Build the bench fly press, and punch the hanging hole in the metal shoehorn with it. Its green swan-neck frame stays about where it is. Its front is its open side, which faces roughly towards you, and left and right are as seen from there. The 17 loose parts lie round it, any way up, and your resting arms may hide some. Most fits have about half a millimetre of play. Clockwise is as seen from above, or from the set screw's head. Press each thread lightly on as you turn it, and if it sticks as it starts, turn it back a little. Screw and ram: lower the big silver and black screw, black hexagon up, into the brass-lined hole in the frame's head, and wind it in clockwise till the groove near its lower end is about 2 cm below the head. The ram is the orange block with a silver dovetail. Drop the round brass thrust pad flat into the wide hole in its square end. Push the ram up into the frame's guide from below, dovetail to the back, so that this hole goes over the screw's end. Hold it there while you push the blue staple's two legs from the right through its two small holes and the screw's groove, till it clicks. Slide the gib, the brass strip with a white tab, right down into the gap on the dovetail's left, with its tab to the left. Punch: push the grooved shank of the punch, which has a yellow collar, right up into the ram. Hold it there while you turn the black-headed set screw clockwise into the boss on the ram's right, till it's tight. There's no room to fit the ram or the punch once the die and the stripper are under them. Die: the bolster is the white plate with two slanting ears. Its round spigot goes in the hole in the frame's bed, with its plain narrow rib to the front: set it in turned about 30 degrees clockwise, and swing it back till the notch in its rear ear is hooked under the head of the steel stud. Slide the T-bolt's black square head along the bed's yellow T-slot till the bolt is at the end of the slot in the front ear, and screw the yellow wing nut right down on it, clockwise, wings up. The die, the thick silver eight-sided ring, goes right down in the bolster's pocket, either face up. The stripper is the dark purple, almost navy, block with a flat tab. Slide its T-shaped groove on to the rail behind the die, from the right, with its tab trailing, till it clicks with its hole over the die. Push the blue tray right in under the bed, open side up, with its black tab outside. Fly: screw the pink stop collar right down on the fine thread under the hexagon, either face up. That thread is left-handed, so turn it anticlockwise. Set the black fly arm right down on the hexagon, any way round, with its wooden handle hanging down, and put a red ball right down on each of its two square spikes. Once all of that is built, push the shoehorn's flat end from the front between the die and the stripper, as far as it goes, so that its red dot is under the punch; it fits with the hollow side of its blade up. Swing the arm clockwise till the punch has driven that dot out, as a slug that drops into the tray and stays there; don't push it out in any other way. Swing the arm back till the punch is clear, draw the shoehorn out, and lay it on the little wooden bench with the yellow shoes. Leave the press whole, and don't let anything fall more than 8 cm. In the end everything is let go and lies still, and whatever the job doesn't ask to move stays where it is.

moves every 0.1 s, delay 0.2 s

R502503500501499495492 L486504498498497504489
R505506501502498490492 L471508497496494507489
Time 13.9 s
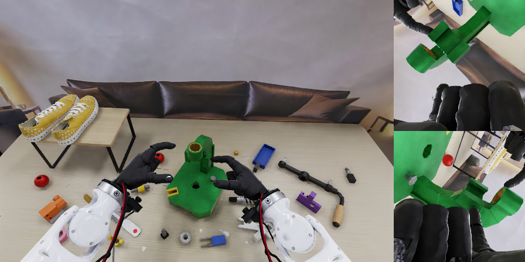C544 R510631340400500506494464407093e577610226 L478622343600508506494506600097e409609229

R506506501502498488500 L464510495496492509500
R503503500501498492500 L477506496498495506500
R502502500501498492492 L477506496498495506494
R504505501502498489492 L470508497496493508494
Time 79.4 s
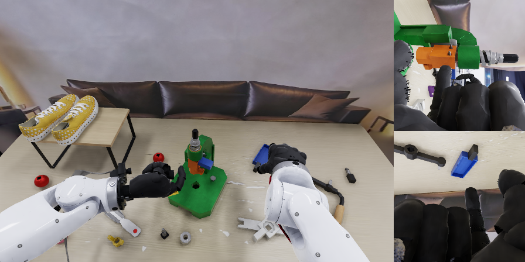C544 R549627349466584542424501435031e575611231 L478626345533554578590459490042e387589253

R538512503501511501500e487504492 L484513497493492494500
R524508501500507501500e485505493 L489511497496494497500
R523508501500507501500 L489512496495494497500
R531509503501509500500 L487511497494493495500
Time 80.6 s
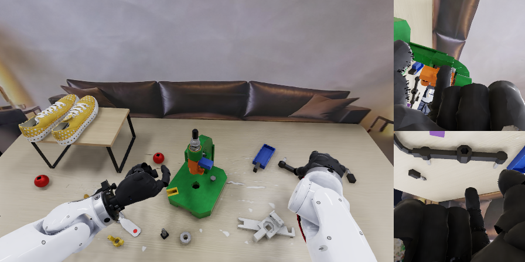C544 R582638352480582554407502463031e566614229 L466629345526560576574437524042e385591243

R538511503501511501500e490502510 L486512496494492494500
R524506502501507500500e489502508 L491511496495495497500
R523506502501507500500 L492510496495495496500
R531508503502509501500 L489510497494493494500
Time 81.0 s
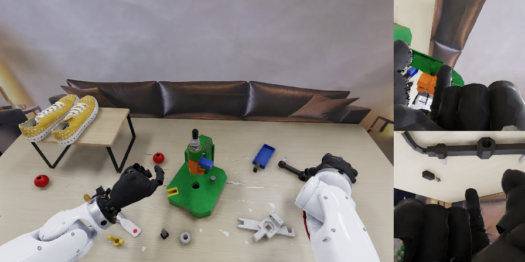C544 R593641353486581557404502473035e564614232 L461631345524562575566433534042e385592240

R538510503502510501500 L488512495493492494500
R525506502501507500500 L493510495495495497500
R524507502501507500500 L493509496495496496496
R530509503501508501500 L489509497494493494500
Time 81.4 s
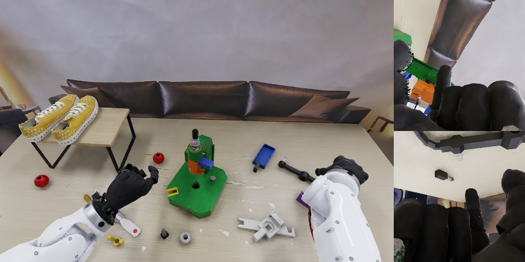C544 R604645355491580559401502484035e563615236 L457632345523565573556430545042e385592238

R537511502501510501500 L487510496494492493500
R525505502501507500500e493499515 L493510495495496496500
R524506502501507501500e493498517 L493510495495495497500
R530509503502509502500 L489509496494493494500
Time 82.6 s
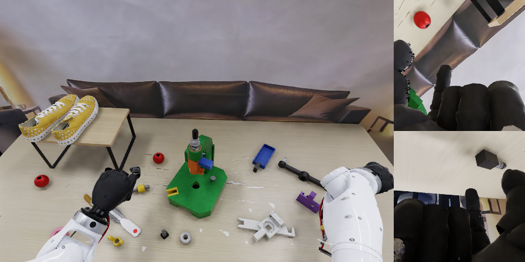C544 R637655358511577563401500516035e563610258 L445636345521571567520430568041e386594231

R502500499 L482511495491488489500
R502500499 L483512495490488488500
R502499499 L483511495490488489500
R502499499 L482511495491487489500
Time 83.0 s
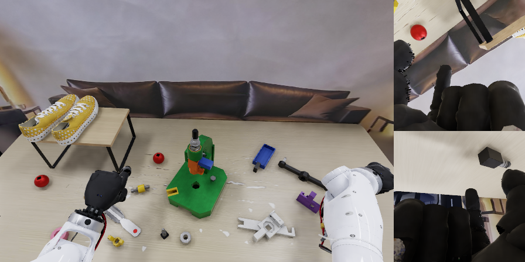C544 R639656359512577562402500518035e564609259 L438638344522575563498436577041e387595227

R502499499 L482510496491488489500
R502499499e495500502 L482511496491488489500
R502499499e494500503 L482509497491488489500
L483510496491488488500
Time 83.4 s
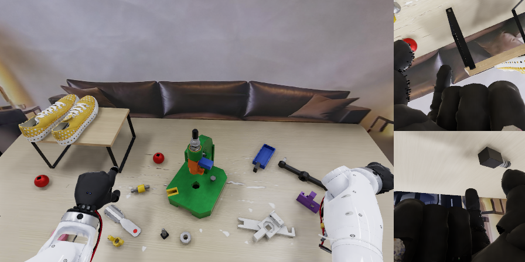C544 R639655358512577562402501518035e563609260 L431641344524578557473449581041e389596224

L482509496492488488500
L482510496491488489500
L482510497491488489500
L482509498491488489500
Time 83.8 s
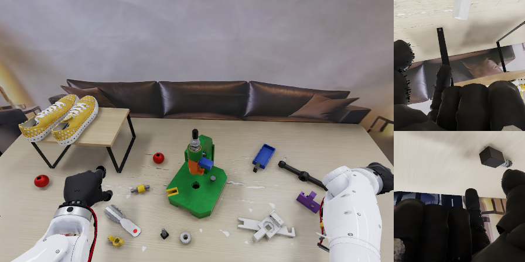C544 R639656358512577562402500519035e562609260 L424643344528580554452463580041e391597222

L483508497492488490500
L486506498494490492500e512508495
L489506499495493493500e512508495
L494506498497496496500
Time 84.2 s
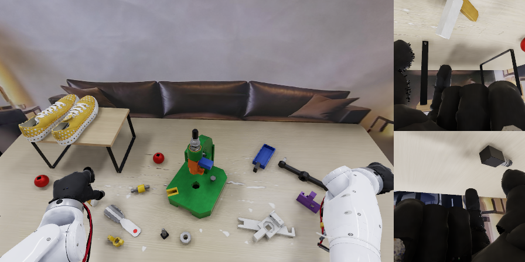C544 R639655358512577562402500519035e562609260 L415646343532581549432484571041e393599222

L494505497497497497500
L494507496496497496500
L493506498496496496500
L494506498496496496500e509506499
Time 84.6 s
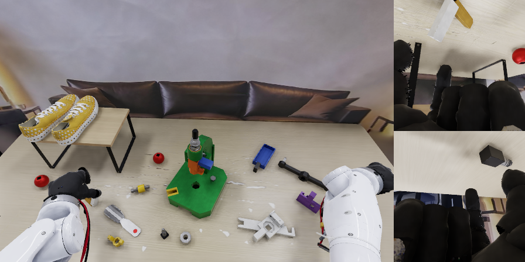C544 R639655358512577562402500519035e562609260 L413647343534581548426491567041e396601221

L493505499496496496500e511507498
L494506498497496497500
L497505498
L500505498
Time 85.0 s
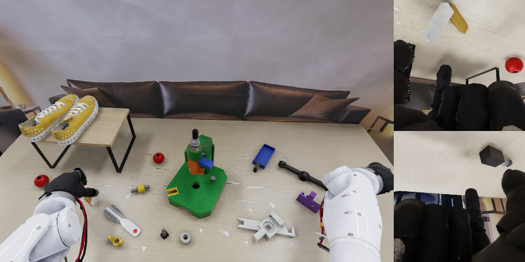C544 R639655358512577562402500519035e562609260 L410648343536580547421500562041e399603221

L500505497
L500505497
L500505497
L500505497
L500505497
L500504498
L501503499
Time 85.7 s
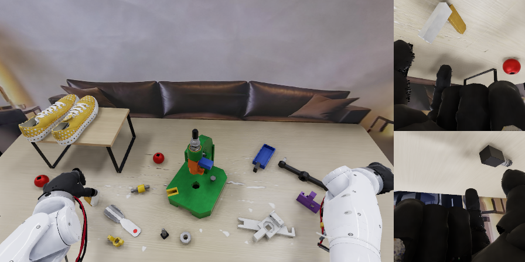C544 R639655358512577562402500519035e562609260 L409648343536580547420500561041e399604221

hold
hold
hold
hold
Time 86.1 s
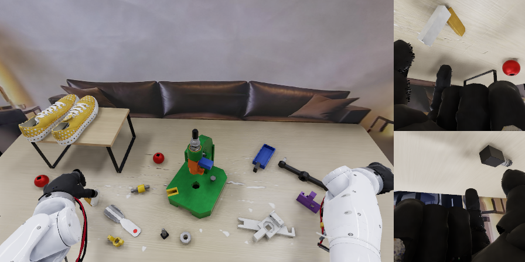C544 R639655358512577562402500519035e562608261 L409649343536581547421500561041e400604221

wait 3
R500510505 L502509503500500500493
R500518509500499500500 L504517505500500501493
R499521508 L505520504
R501511503 L503511503
R501508503499500501495 L502508502
R502509504500500500495 L502508503e512507501
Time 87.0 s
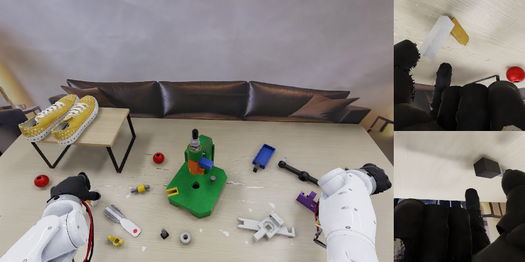C544 R639661361511577563402500518035e563606265 L411655344536581546421500561034e403606222

R502510503 L503509503e513507500
R501509502 L501507502
R501508502 L499505503
R501507502 L500506503
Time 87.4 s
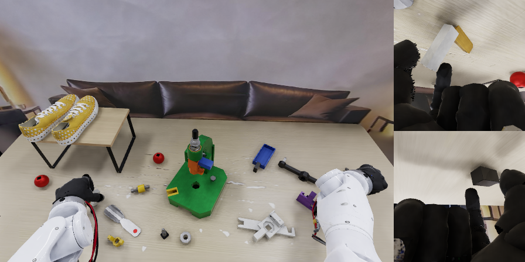C544 R639664363511577563402500517033e564604268 L412658345536581546421500561034e406608223

R502508502 L501506502
R502507501 L502506502
R501504500 L501503501
R501502499
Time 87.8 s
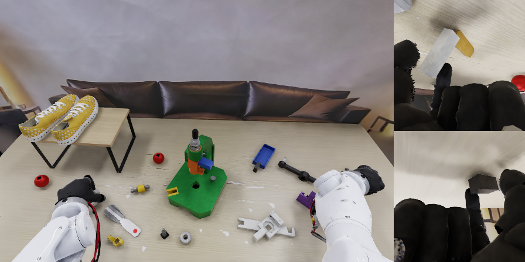C544 R639667364511577563401500517033e565602271 L412661346535581546421500561034e407608224

R502500499499500500469 L500500500500500500467
R502500499499500500469 L500500500500500500467
R501500499500500500489 L500500501501500500489
R501500499500500500489 L500500501501500500489
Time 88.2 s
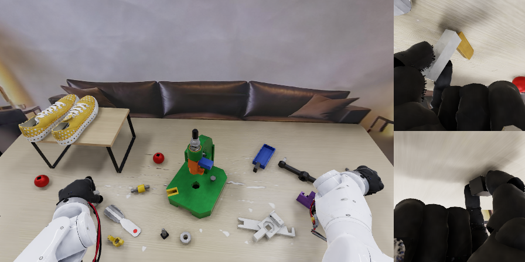C544 R639667364511577562401500517016e566601272 L412661346535581546421500561014e408609224

R501501499500500500489 L500500500500500500489
hold
hold
hold
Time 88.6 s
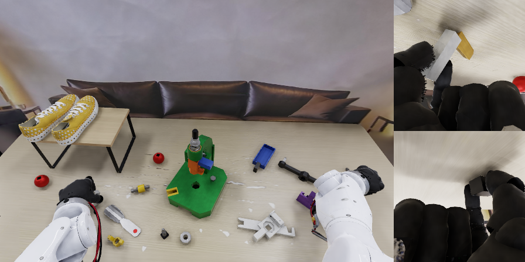C544 R639667364511577562401500517016e566601272 L412661346535581547421499561014e408609224

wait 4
R499486500 L500485500
R499472500 L500471500500500499490
R486469499502495498490 L501469500503499494490
R473477496502491497490 L501476499504499489490
R470487493501491498490 L500484497503499490490
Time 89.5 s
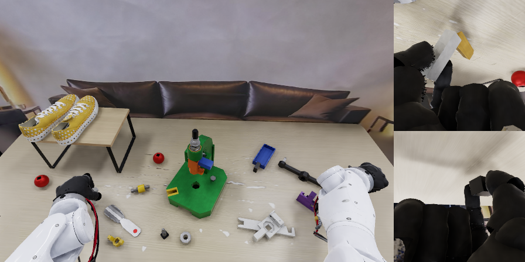C544 R639661364510577563401499516016e564604267 L413655346538580546421502561014e406608223

R470490493501491498490 L499488497503498490490
R467492493502490498490 L501492497504498488490
R462494493502489498490 L501493497504498488490
R476497495501493498490 L499495498502498493490
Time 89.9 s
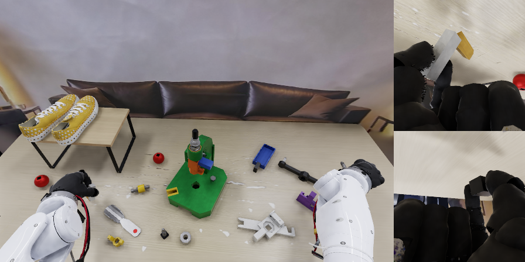C544 R627655362503576565400501504015e559611255 L414649345549571550421512560014e406607220

R476496495501493498490 L499494499502498494490
R470493494502491498490 L501493498503499490490
R462494493502489499490 L501493497504499488490
R476497494500494499490e500503481 L498496498503498493490
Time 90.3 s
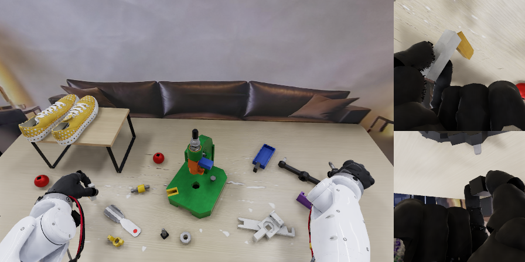C544 R618653360499575567400504494015e556614247 L414647344556564553422519559014e409608217

R477496494501494499490e501502482 L498496498502498493490
R470493494502490498490 L501494498503498490490
R463494493502489498490 L500493497503498489490
R476497495501493499490 L499495498502499493490
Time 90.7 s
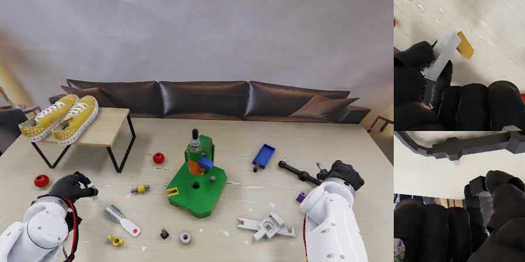C544 R605651357491573568402505481015e554616238 L415645343564552556425529559014e412608214

R476496495501493499490 L499495498502499493490
R469493494502491498490 L502494498503498489490
R462493493502490498490 L501494497503498488490
R476496495501493499490 L500495498502498493490
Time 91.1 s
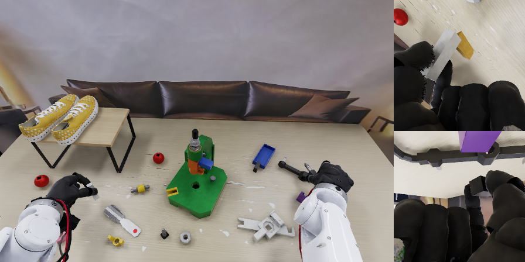C544 R594649355484572568405508469015e553616230 L416643342570541558429538559014e414609212

R476496495501493499490 L500495499502498493490
R470494494502491498490 L503494499503499490490
R463493493502489498490 L502494498504498489490
R476495495501493499490 L499498499502498493490
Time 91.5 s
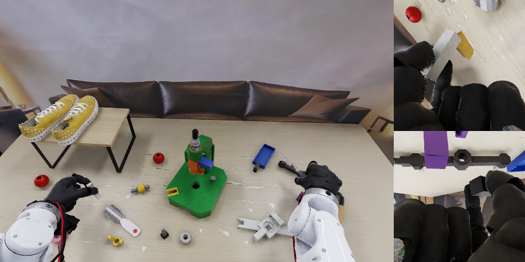C544 R582648353477571567410510459015e552616224 L418641341574529561433545559014e418610211

R477495495501494499490 L500498499502498493490
R470493494502491498490 L502495500503498490490
R463493493502489498490e506497486 L504495499503498488490
R477495495501493498490 L501497499501499493490
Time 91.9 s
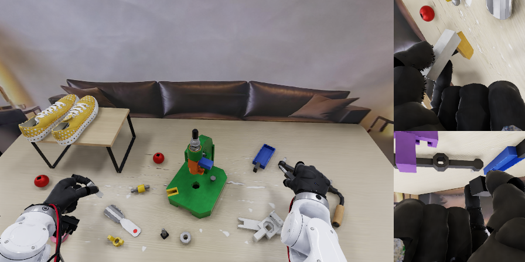C544 R573646352472570565414512450015e552615220 L419639341576519563438550560014e420610210

R476495495501493499490 L501497500502499493490
R469493494502491499490 L503495500503498489490
R463493493502489498490 L505495500503498488490
R477495495501493498490 L502496501502498493490
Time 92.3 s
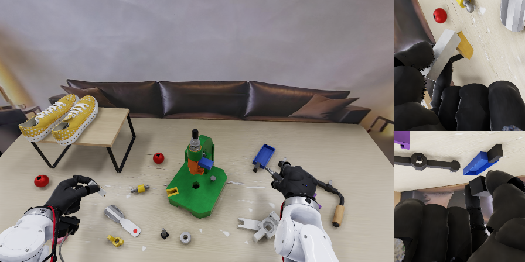C544 R560644349465570563422515439015e554614215 L421637341577504564446557561014e424611210

R477495495502494499490 L502496501502498493490
R470493494502491499490 L504494501503498489490
R463493493502489498490 L505494501503498488490
R477495495501493498490 L502497501502499493490
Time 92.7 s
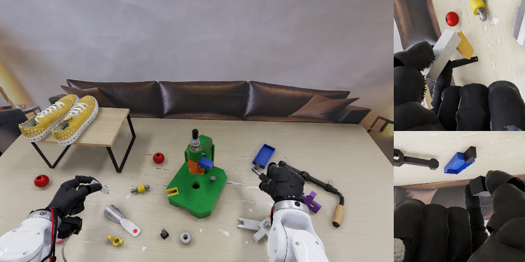C544 R549642347459569560430518431015e554613213 L423635341575492565453562562014e428612210

R476495495501493499490 L503497502502499493490
R470493494502491499490 L504495502502498490490
R463492493502489499490 L506494502503498488490
R477495495501493499490 L503496501502499492490
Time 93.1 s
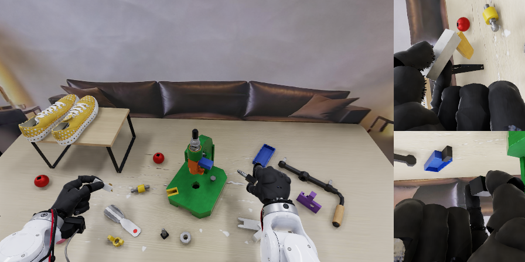C544 R538640345454569556439521424015e555613211 L425634341573480566461566564014e431612210

R477494495502493498490 L505496502501499492490
R469494494502491498490 L508493503501498490490
R462492493502489499490 L511492503500498488490
R476494496501493499490 L507493502500499492490
